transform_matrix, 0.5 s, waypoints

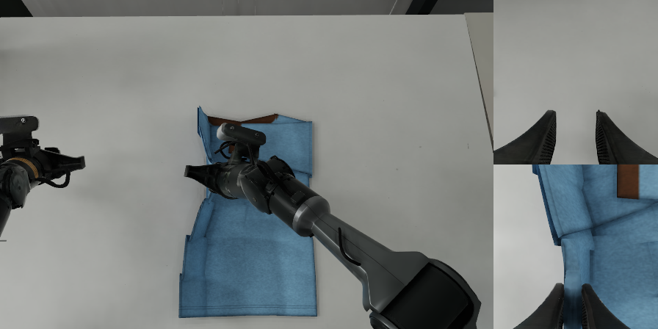R 331 37 112, 30 39 -87, -8 -90 -43, 12. L 367 357 135, 53 13 -84, 11 -99 -8, 29. Camera 86 -18 891, 33 0 -94, 0 -100 0
right matrix: 0.950 -0.078 0.302 0.331 -0.199 -0.898 0.393 0.037 0.241 -0.433 -0.868 0.112; gripper: 0.012
left matrix: 0.839 0.110 0.533 0.367 0.048 -0.991 0.128 0.357 0.542 -0.081 -0.837 0.135; gripper: 0.029

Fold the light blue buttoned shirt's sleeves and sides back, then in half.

right matrix: 0.933 -0.062 0.354 0.338 -0.219 -0.880 0.422 0.019 0.285 -0.471 -0.835 0.060; gripper: 0.000
left matrix: 0.841 0.105 0.531 0.368 0.046 -0.991 0.123 0.354 0.539 -0.079 -0.839 0.134; gripper: 0.030
